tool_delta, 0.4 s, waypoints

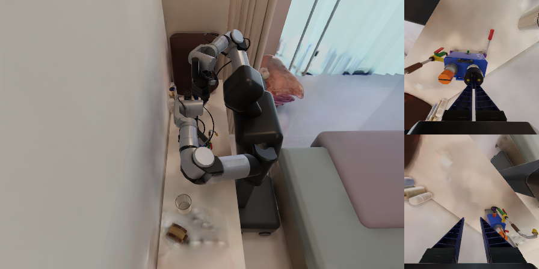R -12 866 875, 1 100 1, 71 0 -71, 40. L -72 913 635, -1 100 1, -62 0 -79, 8. Camera 1118, 0 79 61, 100 0 0

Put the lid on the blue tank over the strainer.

R500500500500500500501 L503499508500500501492
